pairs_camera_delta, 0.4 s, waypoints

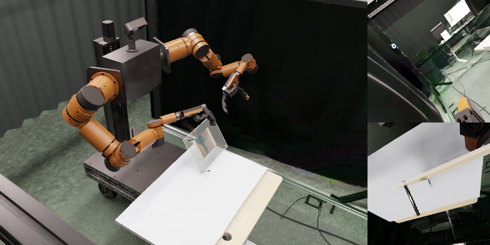R 108 37 1981, 34 91 24, -92 27 29, 89, tips -96 -64 157, -131 -157 152, -107 -178 150, -37 -90 43, -19 -109 34. L 406 -152 2296, 77 60 -21, -55 47 -69, 151, tips -94 46 167, -183 208 115, -159 232 111, -37 91 43, -19 109 35. Camera 1351, 0 -83 -56

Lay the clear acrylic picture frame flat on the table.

R: position x=-15 y=+3 z=+13 rotation rx=-2.5 ry=-1.2 rz=-1.4 grip=+15 thumb thumb_x=+0 thumb_y=+2 thumb_z=+2 index index_x=-9 index_y=-10 index_z=-3 middle middle_x=-9 middle_y=-11 middle_z=-3 ring ring_x=+0 ring_y=+0 ring_z=+0 little little_x=+0 little_y=+0 little_z=+0 | L: index index_x=+0 index_y=+0 index_z=+1 middle middle_x=+0 middle_y=+0 middle_z=+0 ring ring_x=+0 ring_y=+0 ring_z=-1 little little_x=+0 little_y=+0 little_z=+0
